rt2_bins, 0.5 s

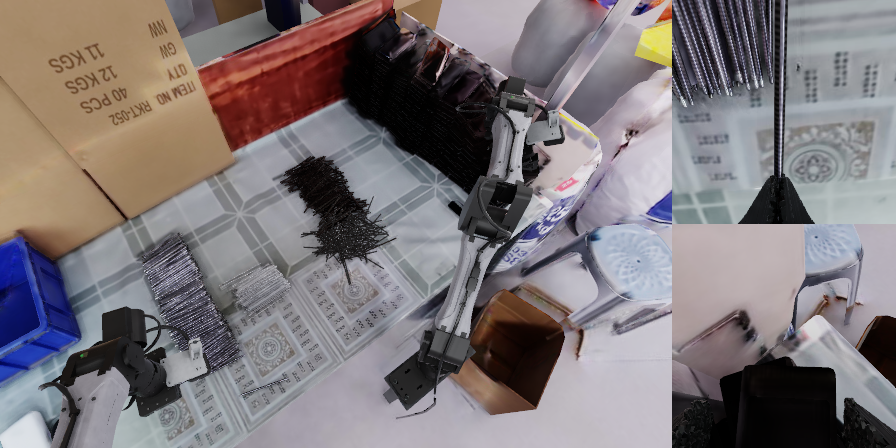R 230 -787 160, -38 -62 -68, -77 62 -13, 66. L 271 207 77, -1 1 -100, -99 11 1, 3. Camera 9 -16 861, 42 -30 -86, -57 -82 0

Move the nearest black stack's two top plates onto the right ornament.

0 129 127 128 127 127 128 73 128 128 128 128 129 128 255
